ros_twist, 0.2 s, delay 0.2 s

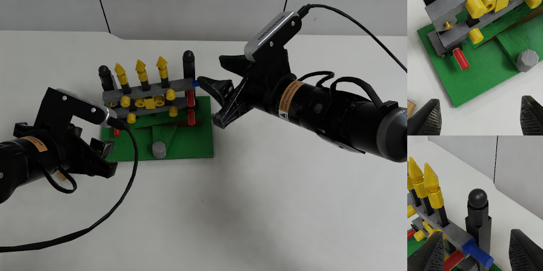R 383 -32 210, 59 73 -34, 77 -64 -1, 45. L 290 169 150, 57 -27 -77, -42 -91 1, 54. Camera 11 -14 700, 47 0 -89, 1 -100 0

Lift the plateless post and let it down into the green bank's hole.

right_twist: {linear: {x: -0.170, y: -0.132, z: 0.041}, angular: {x: 0.09, y: -0.07, z: 0.36}}
right_gripper: {position: 0.065}
left_twist: {linear: {x: -0.024, y: 0.123, z: 0.145}, angular: {x: -1.14, y: 0.10, z: 0.57}}
left_gripper: {position: 0.064}
